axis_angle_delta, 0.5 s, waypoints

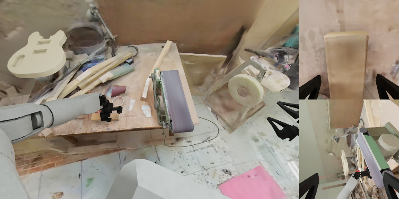R 547 -253 475, 56 79 -26, -15 -21 -97, 89. L 429 510 38, 2 -5 -100, -92 -39 0, 78. Base. Head 24 58. Camera 128 78 968, 49 21 -85, 40 -92 0

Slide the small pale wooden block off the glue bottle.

left position: 0.1 0.1 -1.5; rotation: 0.79 -0.42 -0.44 0.1; gripper: 7.8
base: 0.0 0.0 0.0
